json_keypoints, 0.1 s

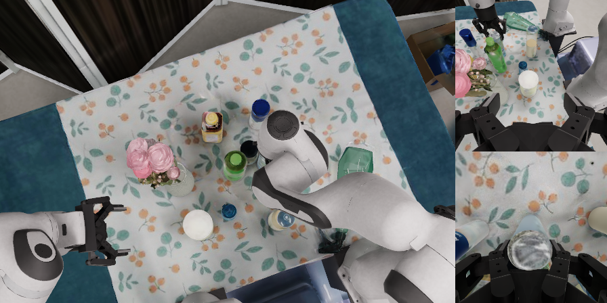R 367 -59 138, -1 2 -100, -98 20 2, 52. L 268 331 374, -13 -65 -74, -99 17 2, 85. Camera 156 137 1591, 17 -6 -98, -30 -95 1
{"right": {"points": [368.3, -60.9, 257.7, 402.0, -66.0, 137.2, 331.7, -51.9, 138.2]}, "left": {"points": [283.3, 409.9, 463.2, 215.8, 340.3, 375.2, 319.2, 322.4, 372.6]}}

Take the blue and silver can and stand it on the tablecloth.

{"right": {"points": [363.8, -65.4, 258.9, 379.1, -68.6, 138.9, 348.0, -62.3, 139.0]}, "left": {"points": [286.2, 367.1, 462.4, 219.2, 288.8, 381.6, 322.7, 271.7, 380.4]}}
